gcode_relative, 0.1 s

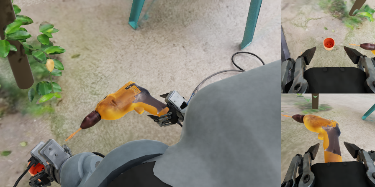R 479 -25 38, 71 43 -55, 59 -80 13, 83. L 368 366 134, 55 34 -77, 53 -85 0, 90. Camera -85 257 1084, 51 -21 -84, -38 -93 0

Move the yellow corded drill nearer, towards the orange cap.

T1 G91 G1 X-6.6 Y-4.4 Z9.1 A0.0 B0.0 C0.0 S84.0
T2 G91 G1 X0.0 Y0.0 Z0.0 A0.0 B0.0 C0.0 S89.8
